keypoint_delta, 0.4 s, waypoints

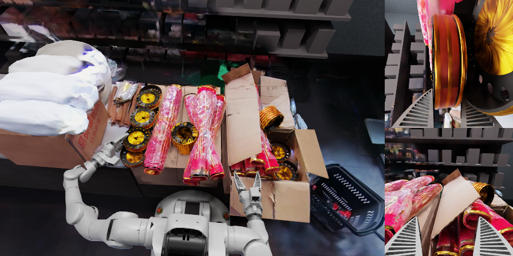R 286 1108 476, 3 26 97, 100 -3 -3, 106. L -408 1221 765, 55 19 81, -11 98 -15, 52. Camera 1572, 0 82 57, 100 -1 0

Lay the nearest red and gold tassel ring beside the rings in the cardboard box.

R510466508506454508494502500 L500450500505460506495540494
